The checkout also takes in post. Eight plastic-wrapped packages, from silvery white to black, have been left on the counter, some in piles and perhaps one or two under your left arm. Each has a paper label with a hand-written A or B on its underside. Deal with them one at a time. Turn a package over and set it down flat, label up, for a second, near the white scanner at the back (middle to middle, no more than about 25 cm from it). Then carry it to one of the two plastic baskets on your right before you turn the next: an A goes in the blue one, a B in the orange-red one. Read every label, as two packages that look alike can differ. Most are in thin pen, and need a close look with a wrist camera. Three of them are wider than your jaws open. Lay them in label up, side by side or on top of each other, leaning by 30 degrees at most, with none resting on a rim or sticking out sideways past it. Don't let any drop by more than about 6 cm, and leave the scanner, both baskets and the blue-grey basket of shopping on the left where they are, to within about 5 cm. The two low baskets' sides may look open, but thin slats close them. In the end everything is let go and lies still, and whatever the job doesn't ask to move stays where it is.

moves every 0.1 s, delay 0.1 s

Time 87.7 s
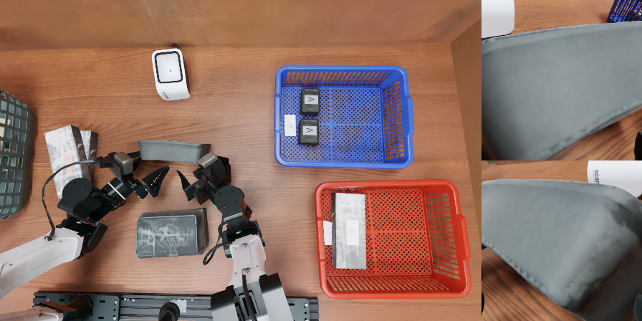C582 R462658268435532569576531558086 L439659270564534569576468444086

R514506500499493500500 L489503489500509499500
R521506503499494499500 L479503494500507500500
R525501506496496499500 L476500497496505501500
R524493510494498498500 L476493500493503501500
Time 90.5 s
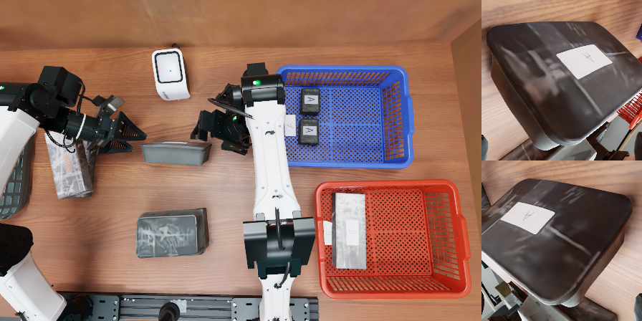C582 R473649279429569483571568482086 L430648278570568480571432518086

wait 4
R499504498499501500500 L501504499
R497508496499502500500 L501508499499501500500
R493516491497504500500 L504515497498503500500
R489518486495505500500 L508522496497504500500
R482505487495506500500 L516519496498505500500
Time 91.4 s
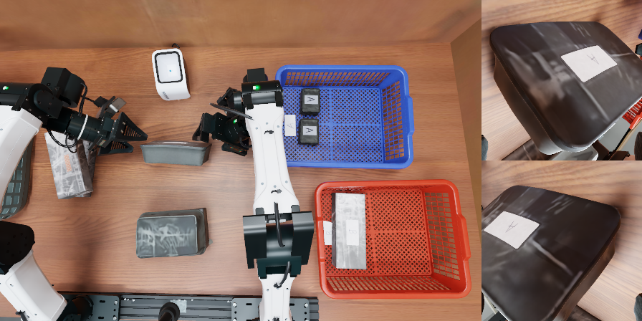C582 R473656279429568483570568480086 L430651278570568479571432519086

R474491489498505500500 L522512497499504500500
R467479493 L530503498501504500500
R465475494 L535497499
R471476495 L530495500
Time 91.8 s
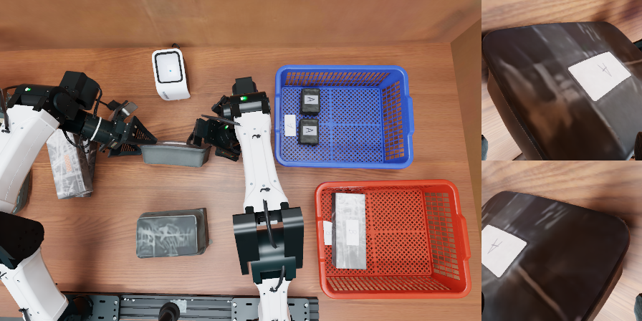C582 R466660277429568483570567475086 L435655277569567475572433518086

R477477498 L524493501
R485470499503502501500 L516487501501499500500
R486463499506500501500 L515481500503500499500
R487453497516499502500 L516473496512501499500
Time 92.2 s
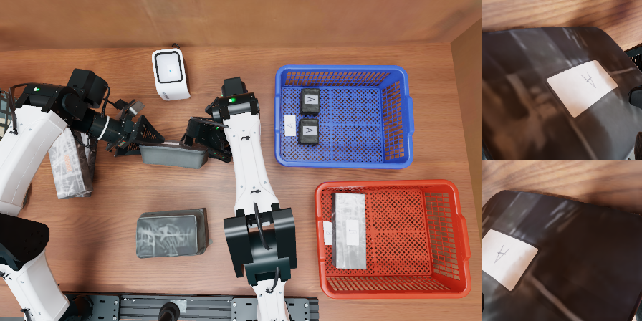C582 R463660277430569482571565471086 L438654277569568475573434519086

R488443495526498502500 L517464494522501499500
R489442487535497502500 L518457485532501498500
R490450481539496502500 L519453480539501498500
R491469475540496501500 L520465475540501498500
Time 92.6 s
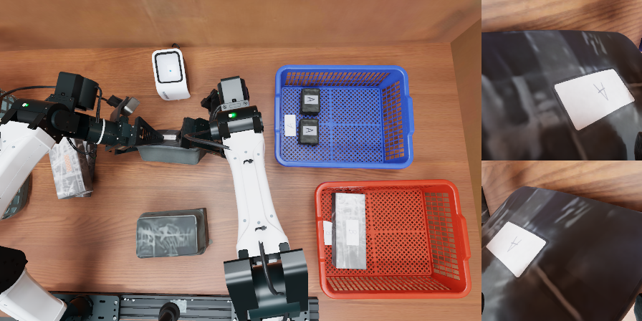C582 R464649279431572506572569493086 L439650279569573497573431501086

R492486472539495500500 L521480472539501499500
R493503470537495499500 L521499470537502499500
R493513470537494499500 L520511470536502500500
R492522471536493499500 L519521472534503501500
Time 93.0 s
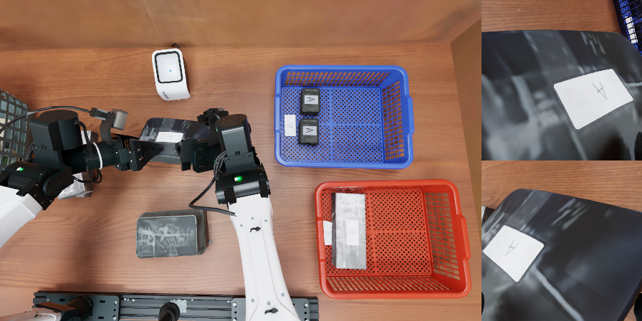C582 R466646277433562541574562527086 L441647277569563536572439468086

R492528472534492499500 L519526473533504502500
R491531474529492498500 L518529476529504502500
R490536476523493498500 L517532478524505503500
R489541476512493498500 L515537479513505503500
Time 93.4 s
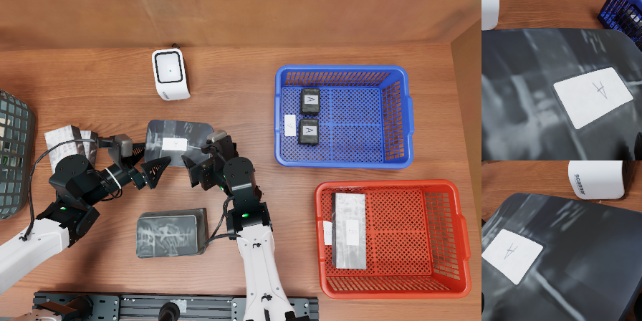C582 R467651275434542562575544549086 L443652274568544558573454449086

R488539476504493498500 L514534480507506503500
R492524482501493499500 L510519486505506502500
R496513486500494499500 L505509490503506501500
R506504490500494500500 L494501493503506501500
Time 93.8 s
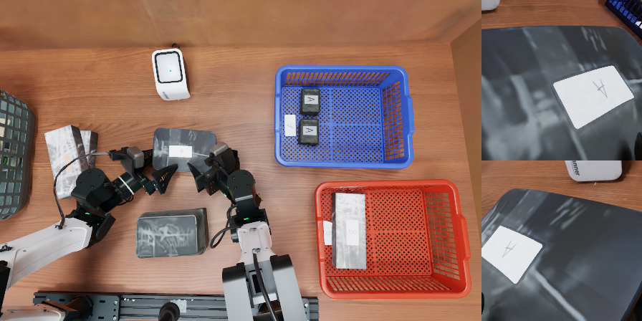C582 R468664273434537566575536555086 L443665272567540563574462445086

R516499494501495501500 L484497495503505500500
R521498497499496501500 L479496497501505500500
R524498499498497501500 L477497499499503500500
R517495500497498500500 L485494499498503500500
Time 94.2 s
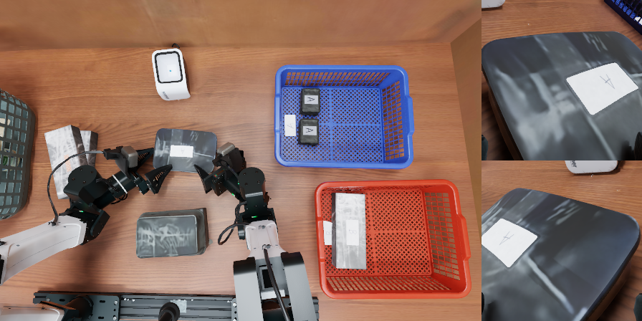C582 R472666272431538562572538558086 L439666272570539559571461442086

R513493501496499499500 L488492500497501501500
R509491501496500498500 L491491501497500502500
R509490503497502498500 L492489503497499502500
R508489504499502498500 L494488504499499502500
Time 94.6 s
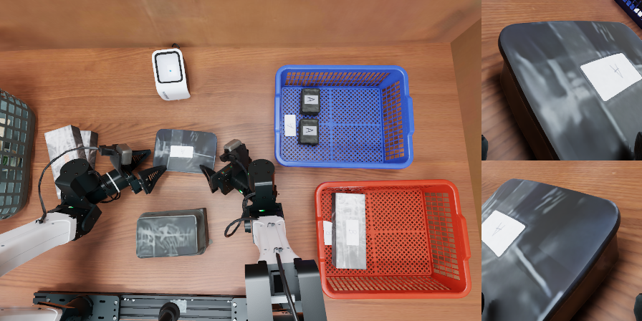C582 R475666272428543555570545555086 L436667271572544553569454444086

R507488505501502498500 L495487505501499502500
R506488505503502498500 L496487505503499502500
R506487505504503498500 L496486505505498502500
R506488505504503498500 L496486505506498502500
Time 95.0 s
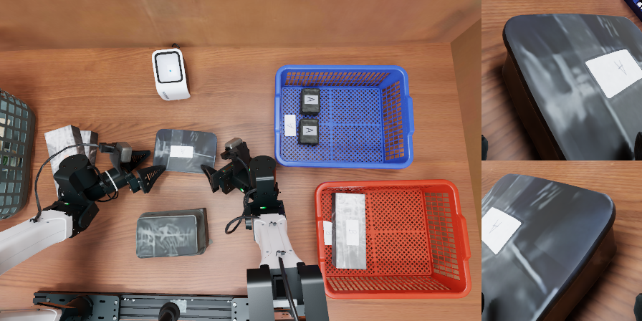C582 R475667272428545553570548554086 L435667271572547550569451446086

R506488505504503498500 L496486505506498502500
R504489504504502499500 L497489503504498501500
R502493502503501499500 L498494501
R501498500
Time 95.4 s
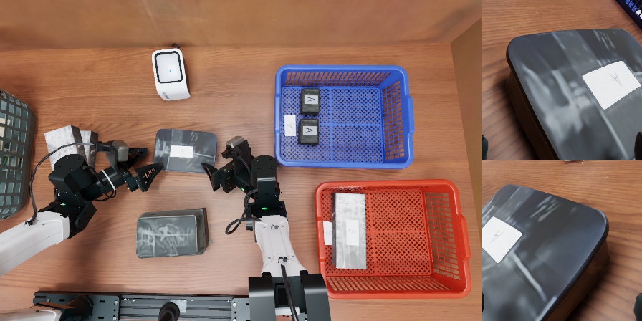C582 R477664273430545556571545554086 L434664272571546553570454445086

hold
L500501498
L500501498
R500501498
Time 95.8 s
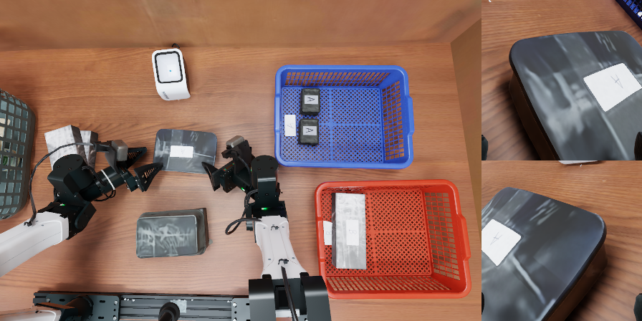C582 R477664273430545556572544554086 L434664272571546554571455446086

R500501498
R500501498
R500501498
R500501498
hold
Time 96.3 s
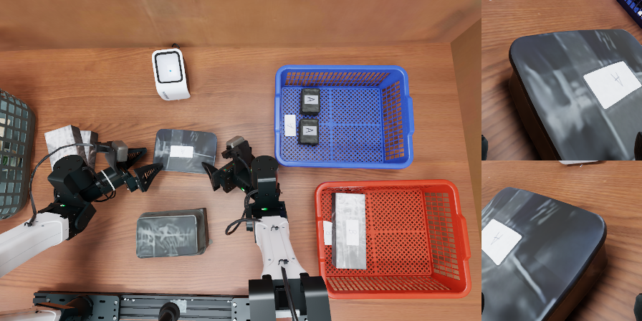C582 R477664273430544556572544554086 L434664272571546554571455446086

hold
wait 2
R497500497500502500500 L501500500500502500500
R496500495500504500500 L501500499500504500500
R489501491498506500500 L505499498500507500500
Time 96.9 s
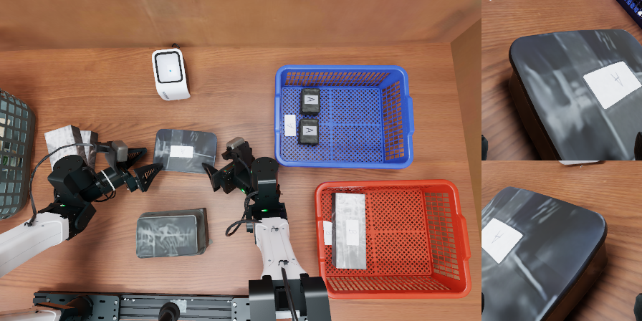C582 R477663273431544558572543554086 L434664272571546554571455446086

R482501489497508501500 L510498498501509500500
R473500490496507501500 L520494499502508500500
R471501493495506501500 L528492500503507500500
R472500498496505501500 L532493499502505500500
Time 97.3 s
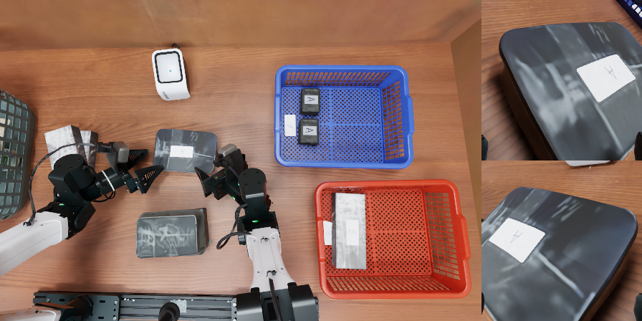C582 R471662269434543561575542552086 L436664270573546550568454443086

R474499499497505501500 L532492500502503500500
R481496501497504501500 L522489504
R483493499497502502500 L519486504
R484483497494499503500 L518476501498503499500
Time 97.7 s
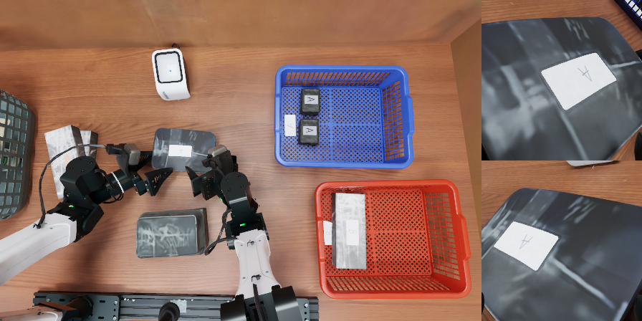C582 R467662270438546564579541546086 L441664269572548550569455443086

R484473496492497504500 L517467499495504498500
R483460498484496505500 L516456499487503497500
R482451499477495507500 L514451500479502497500
R481446501472495509500 L514450500472501497500
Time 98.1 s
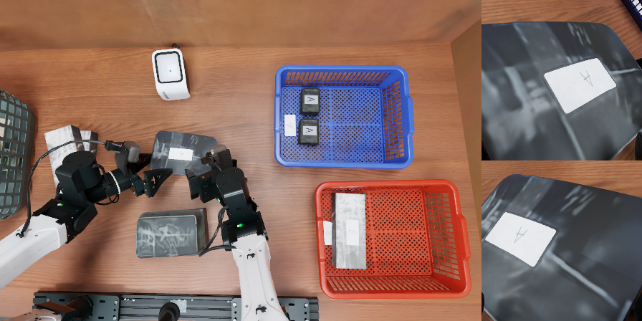C582 R467660266441560554580548535086 L442659267570558541571448452086

R482446503469496511500 L515450501469500496500
R481453503465496512500 L515458500466500494500
R481464503462496513500 L515468500463499493500
R480483502459496512500 L514487500459498492500
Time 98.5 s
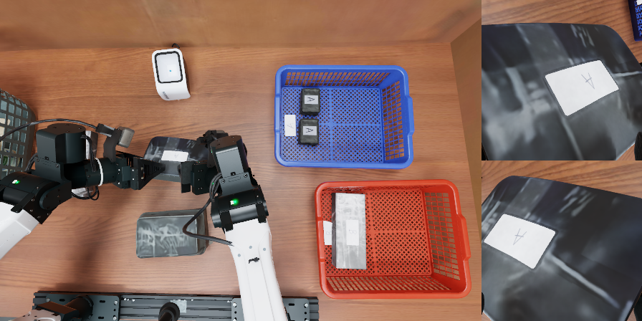C582 R467647264439575526579560512086 L442645265566573517575437479086

R480494501458496512500 L513498499457498492500
R480501502459497511500 L513505499457498492500
R480506503460498511500 L513510500458497491500
R480513505468498511500 L514515502466497491500
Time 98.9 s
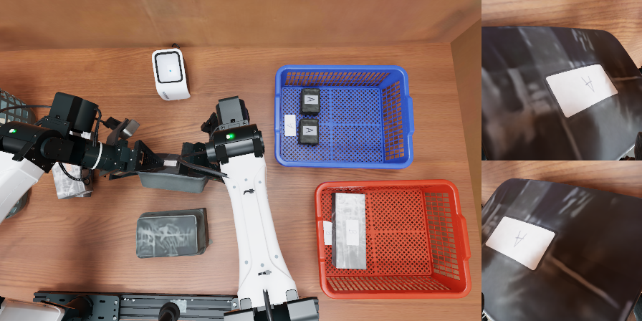C582 R466646262436575485577561479086 L442645263564574482577438515086

R480518506475499511500 L514519502472497491500
R482519506485499510500 L515518502482498491500
R482518505492500510500 L515518502489498491500
R482515504496501510500 L515515502494498491500
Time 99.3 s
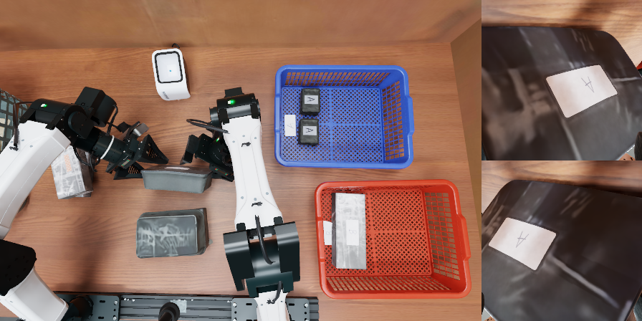C582 R466654262435568466576555464086 L441653262565567464576445534086

R482514503497501509500 L515515500495499492500
R484512500496501509500 L512515499495500493500
R486512496494501508500 L510515496494500493500
R493511497494500508500 L502515497494500494500
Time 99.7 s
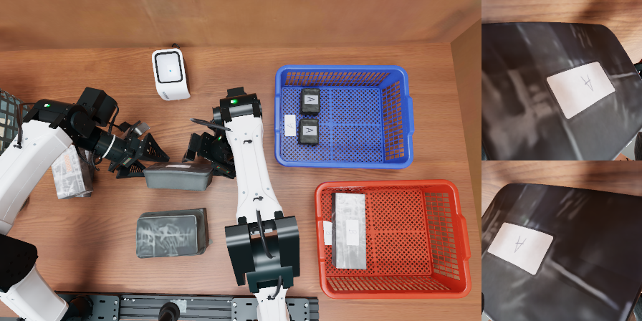C582 R467656264434567468575556465086 L441654264567566465574443535086

R501510498495500507500 L494515497495501494500
R511510500496500507500 L484513498497501495500
R519510502497500505500 L477512499498502496500
R523501502501500504500 L474502497501501497500
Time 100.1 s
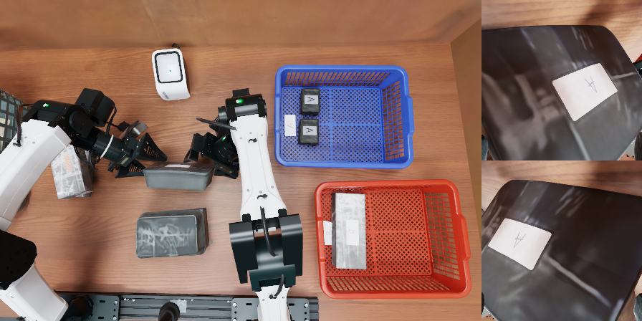C582 R469656264431565468572560465086 L439654264569564466572440535086

R521493501505499503500 L477493497505502498500
R514480494510497501500 L477478494509503499500
R510466489514494500500 L474459493514503499500
R505460483520487497511 L470455488514503500500
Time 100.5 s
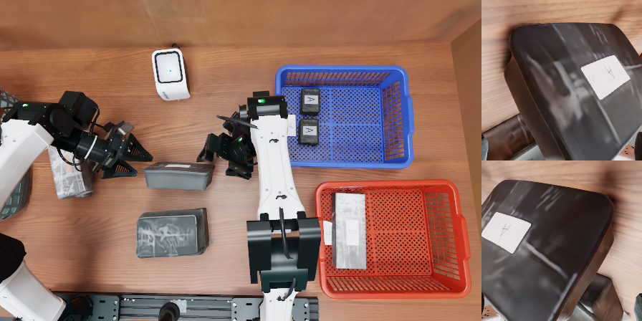C582 R476653263429565471571563468086 L430652264570564469571438534086

R504467479523480495511 L469463483511502500500
R502480472524471491506 L483481464508502501500
R499489468526464488500 L496493449507502501500
R494493469528458486500 L507495433508500501500
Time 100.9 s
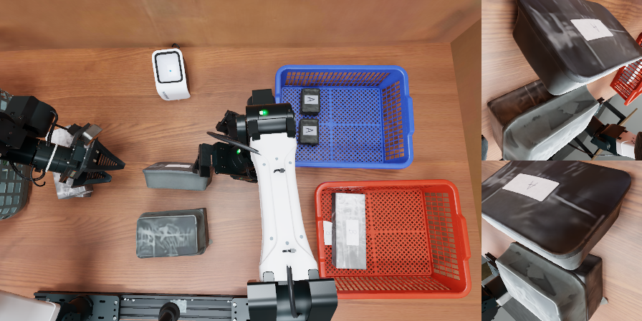C582 R478641258438575477578563498096 L421640257571567478571434527086

R495494474529455484500 L514492424509499501500
R494497483530454484500 L516492425507499500500
R495501487529454483500 L517494431505498500500
R493505493528454482500 L512499452
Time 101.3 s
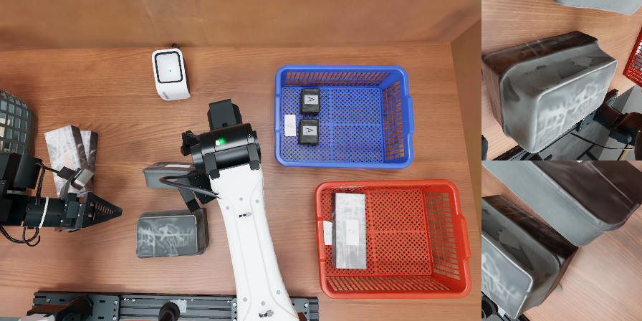C582 R474638250461590481575543550096 L424637232570570489571432517086

R491507497528454481500 L509500468498498499500
R487511503527454480500 L506503486497499499500
R485513507527455479500 L505503493496500499500
R483515513524458479500 L504502497497501499500
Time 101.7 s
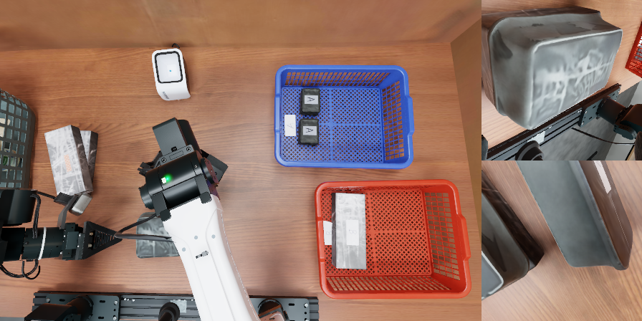C582 R468639250482598498546510588096 L425637222571570492570431517086

R483516516522462479500 L504502497497501499500
R488514514516472483500 L504502497497501499500
R493516510510480485500 L504502497497501499500
R499515505504489489500 L503502498
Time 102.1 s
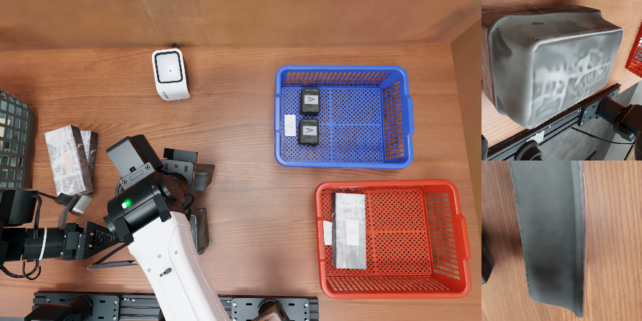C582 R461641255494598519512482598096 L425637222571570492570431518086

R500515501500494491500 L503502498
R499516498498496493500 L502501499
R498516497497497495500
R497516497497498495500
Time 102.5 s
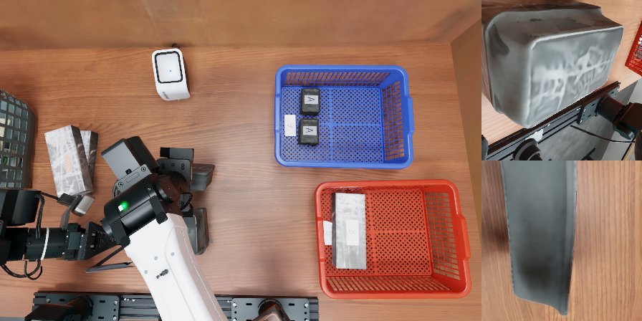C582 R462641257498597523505477597096 L426637221571570491570431518086

R497515497497498495500
R497513497497499496500
R499506498
hold
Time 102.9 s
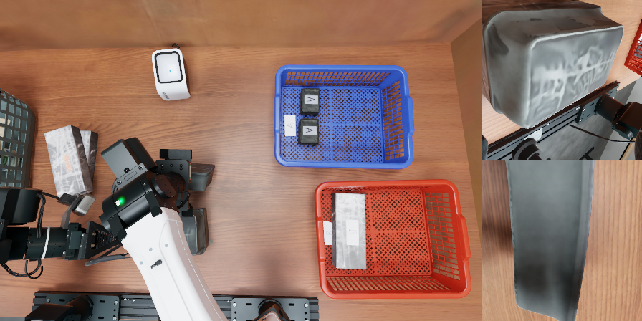C582 R461645256501598520502480598096 L426637221571570490570431519086

hold
hold
hold
hold
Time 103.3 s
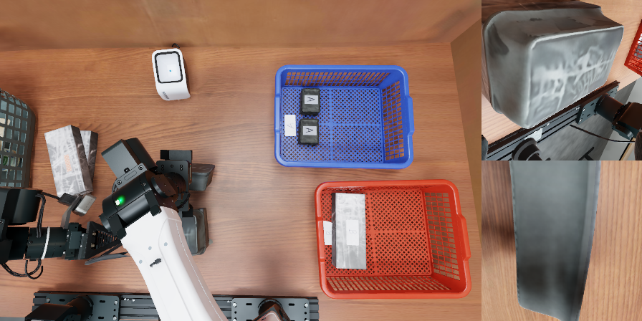C582 R461645256502598520502480598096 L426637221571570490570431519086

hold
R499499501
R499499501
R499499501
R499499501
R499499501
R499499501
R499499501
R499499501
R499499501
R499499501
hold
R497502501
R494505500
R488512500500502501500
R483516501500504501500
R484522501500505500500
R487525502500505500500
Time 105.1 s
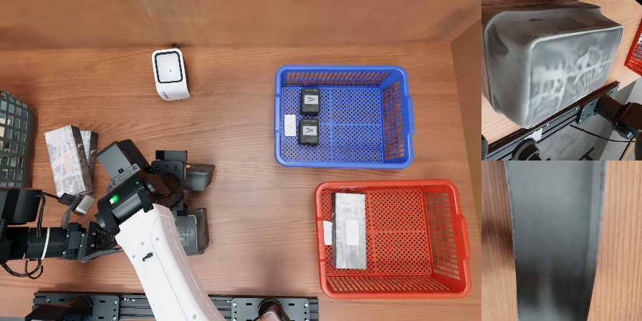C582 R457649256501598519503481598096 L426637222571570490570431519086

R493527504500504500500
R500530503499503499500
R505530499498502497500
R509528496497501496500
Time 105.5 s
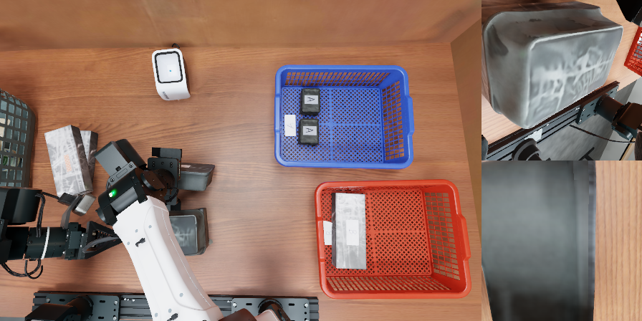C582 R452656259499598522507478597096 L426637222571570490570431519086

R509520496498501497500
R509513496498501497500
R509510496498501497460
R508509496498501498460
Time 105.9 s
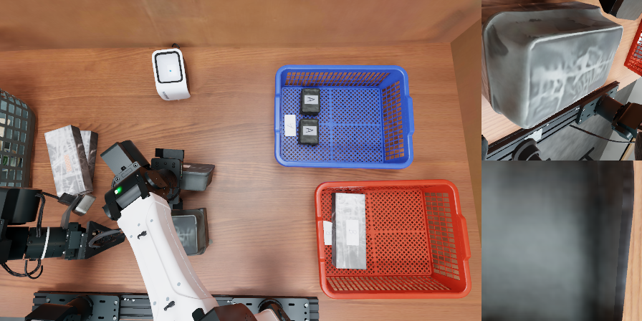C582 R452659260500598521507479597086 L426637222571570490570431519086

R508509496498501498460
R508509496498501498460
R507508496499501498460
R506507496499500498460
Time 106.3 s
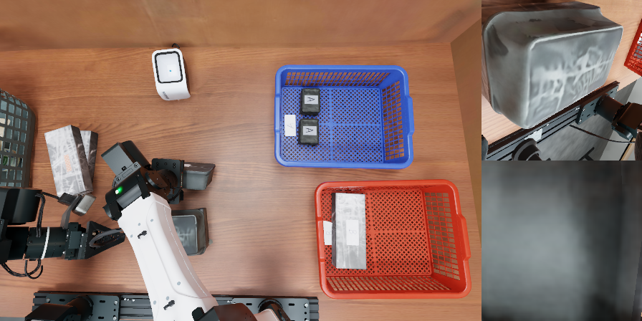C582 R452660259500598521507479598050 L426637222571570490570431519086

R507507496498500498460
R507507496
R506507495
R506507495
R506507495
R506507495
R506507495
R506507495
R506507495
R506501495
R506495495
R508482496499501498490
R509469498
R517457506503505499490
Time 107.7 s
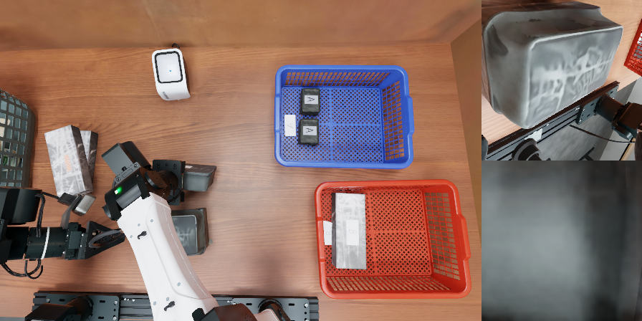C582 R454659257503598518507482598049 L426637222571570490570431519086

R523446517508509501490
R540435529513515501490
R554427534516520501490
R566427537519524499490
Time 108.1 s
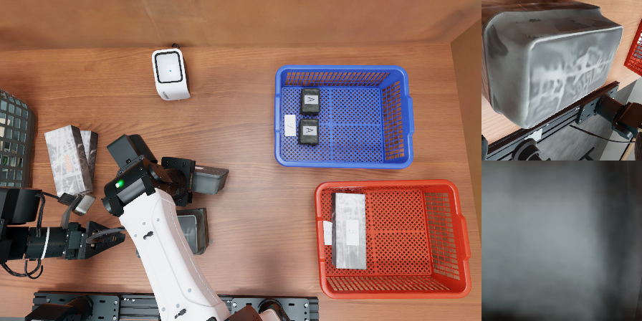C582 R464651258511598515515484597049 L426637222571570490570431519086

R572431537520526498490
R578439536519527495490
R582444534519528494490
R585450534519528493490
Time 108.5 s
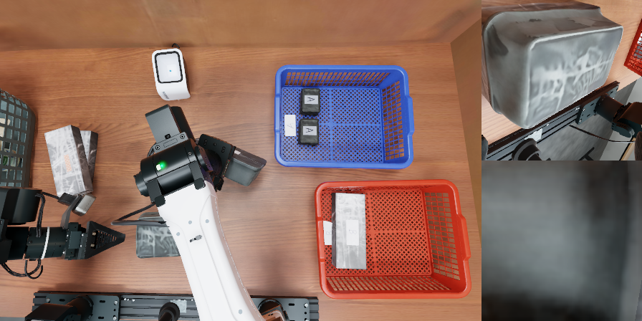C582 R488637268522595522539471587049 L426637222571570490570431519086

R586453532519529492490
R588459531518529490490
R589467531516529489490
R590482531514530488490
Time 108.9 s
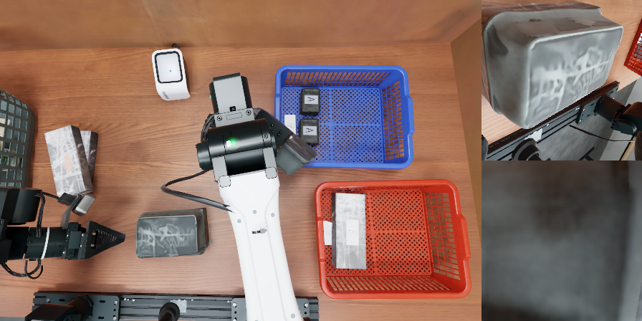C582 R516628277537589526560455566049 L426637222571570490570431519086

R590492530512530487490
R589498529512530486490
R588499529513529486490
R584503527513528486490
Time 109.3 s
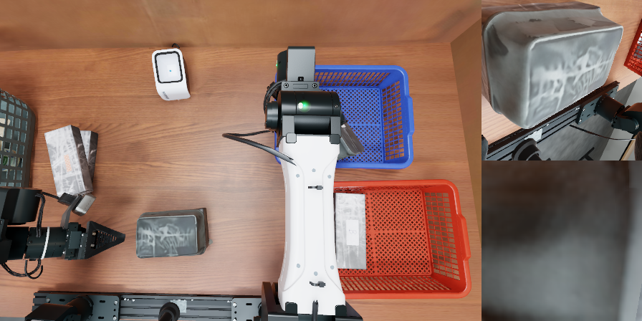C582 R544631286555582518571443541049 L426637222571570490570431519086

R580506524512527486490
R568508520510523487490
R557508516509520488490
R543506510508515490490
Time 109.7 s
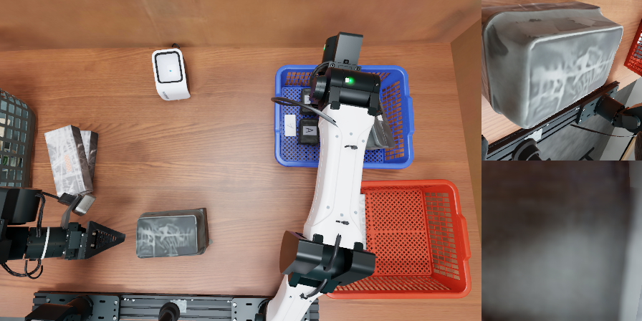C582 R568639293567574508572433518049 L426637222571570490570431518086

R533505507507511491490
R523508504507508493490
R517513503506506494490
R512521497502504496490
